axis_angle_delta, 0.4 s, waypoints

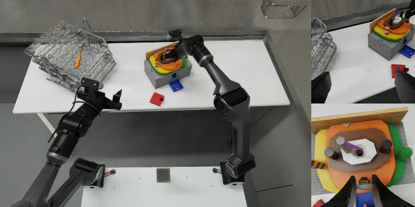R 510 -74 196, 51 18 -84, 33 -94 -1, 18. L 252 206 293, 84 -27 -46, -32 -95 -3, 83. Camera -141 47 895, 49 -2 -87, -3 -100 1

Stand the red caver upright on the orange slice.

right position: 0.1 0.0 -1.1; rotation: -0.86 0.28 -0.42 0.1; gripper: 0.5
left position: 0.0 0.0 0.0; rotation: -0.07 -1.00 0.07 0.1; gripper: 8.4
